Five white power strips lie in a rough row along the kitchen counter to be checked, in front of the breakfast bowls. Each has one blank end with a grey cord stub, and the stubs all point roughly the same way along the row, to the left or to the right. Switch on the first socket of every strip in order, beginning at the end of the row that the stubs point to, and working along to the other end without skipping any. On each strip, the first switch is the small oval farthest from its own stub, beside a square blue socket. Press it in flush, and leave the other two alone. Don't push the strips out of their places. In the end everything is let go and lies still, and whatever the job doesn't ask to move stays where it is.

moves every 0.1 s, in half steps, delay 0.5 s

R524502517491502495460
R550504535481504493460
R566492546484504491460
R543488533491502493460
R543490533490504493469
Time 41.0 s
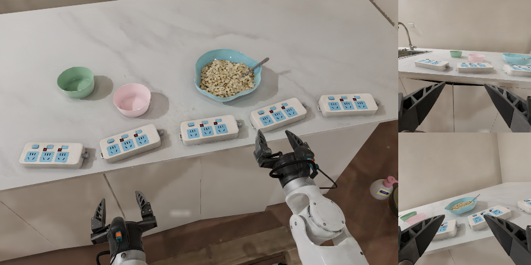C554 R549670375477505597594527521076e581658236 L453687336473518595596497528076e489655200

R552500538482504491488
R564494545482504489500
R543492533491502493500
R545496533490504493500
R554508538482504491500
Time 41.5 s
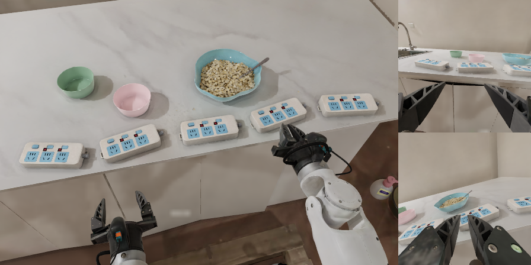C554 R560673382480522595596524514000e584659243 L453687336473518595596497528076e489655200

R565500548482506491500
R544494535490504493500
R544496535490502493500
R554508538484502491500
R566504546482506491500
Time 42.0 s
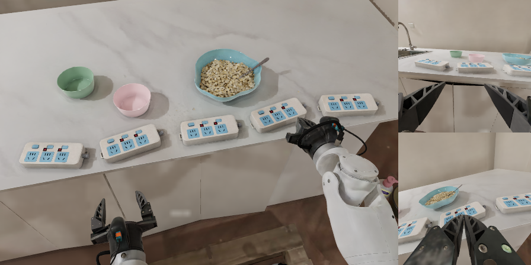C554 R573675391485538591598518508000e588658253 L453687336473518595596497528076e489655200

R545496533490504493500
R544496535490504493500
R554512538482504491500
R558506544482504491500
R542498535489502495500e530468550
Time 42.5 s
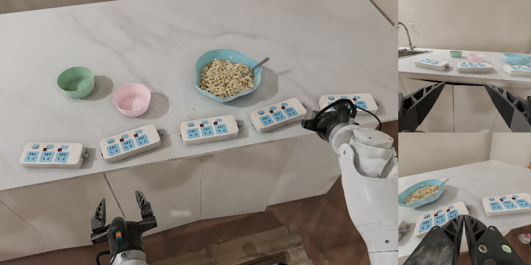C554 R585678399491553584599512503000e593655266 L453687336473518595596497528076e489655200

R536500529491502495500e528470541
R541508524490502491500
R537504523490504493500
R528502518493502496500
R520500516495502496500
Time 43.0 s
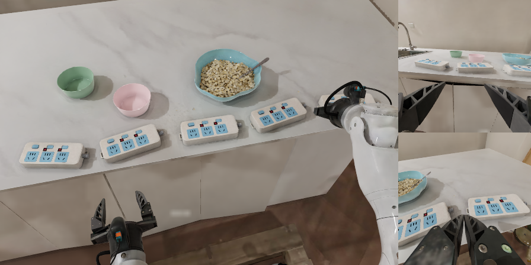C554 R596680408496565576600507500000e598649280 L453687336473518595596497528076e489655200

R518502511
R513500512497500497500
R516502511495500496500e514480516
R516502511
R520500510497502497500
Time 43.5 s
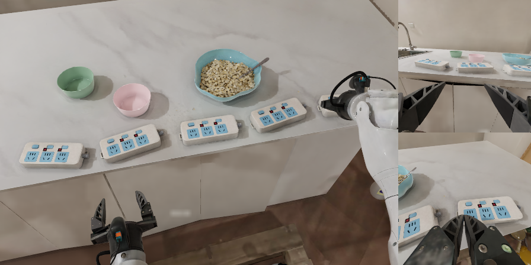C554 R603683412500570571600502498000e601644286 L453687336473518595596497528076e489655200

R513500506
R505498504
hold
hold
hold
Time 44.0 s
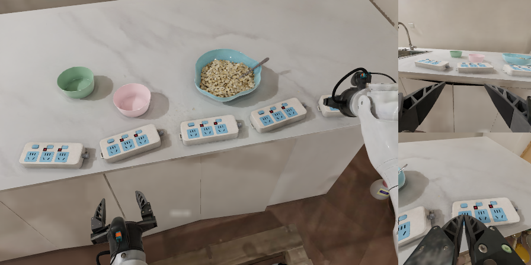C554 R606684414502573569600500497000e602640290 L453687336473518595596497528076e489655200

hold
R498502514
R496506528
R495506534
R492506535
R492510529
R492512523
R493512517
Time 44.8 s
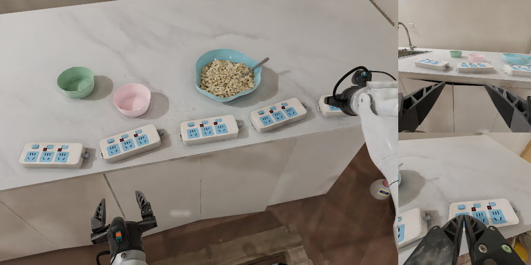C554 R607685417502573568600500497000e601637294 L453687336473518595596497528076e489655200

R493512509
R495512503
R496516499
R494516498
R494516498
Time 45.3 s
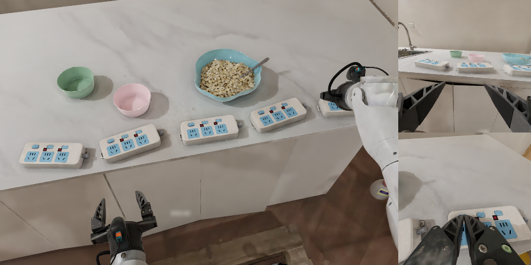C554 R606688423503573568600500497000e599633299 L453687336473518595596497528076e489655200

R494512498
R495508496
R495508496
R495508496
R495508495
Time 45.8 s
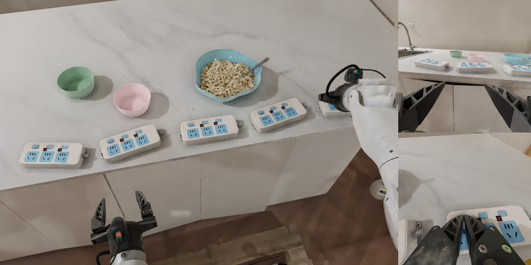C554 R606691423502572569600500497000e598632301 L453687336473518595596497528076e489655200

R495508495
R495508496
R497508497
R497506497
R497506495
R497508495
R499482496
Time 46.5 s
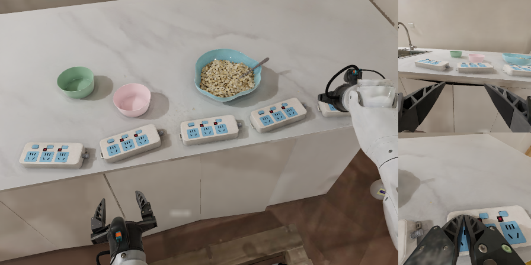C554 R605691423502573568600500497000e598633300 L453687336473518595596497528076e489655200

R499458496
R477450492500496500500
R455456483499490498500
R438470476497486497500
R434482475498486499500
R432488475498486499500
R433494471496486499500
R455494483498490499500
R457494484500492500500e510502493
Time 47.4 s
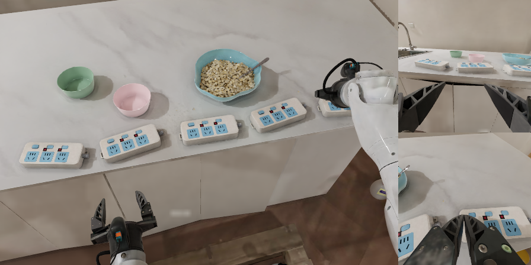C554 R595682418498576565600500504000e598636297 L453687336473518595596497528076e489655200

R444494478498488499500e529492494
R441494473497486497500
R473492486499492496500
R468492487499492496500
R452494480499490498500
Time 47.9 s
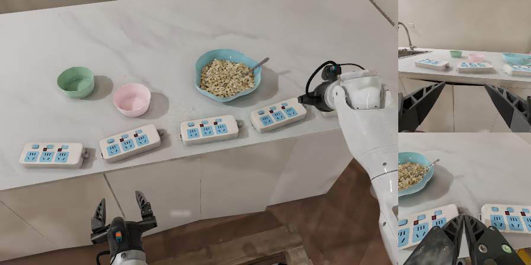C554 R581682413491578563599501513000e598638294 L453687336473518595596497528076e489655200

R443490480499488498500
R464488488501492498500
R471488492501492498500
R471492492501494498500
R473492492501494498500
